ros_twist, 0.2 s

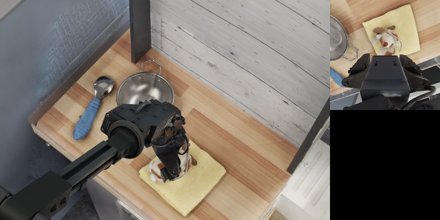R 256 15 67, 1 0 -100, -42 -91 -1, 56. Camera 28 -176 853, 34 27 -90, 62 -78 0

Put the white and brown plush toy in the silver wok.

twist: {linear: {x: 0.000, y: -0.003, z: -0.043}, angular: {x: 0.00, y: 0.01, z: 0.00}}
gripper: {position: 0.056}
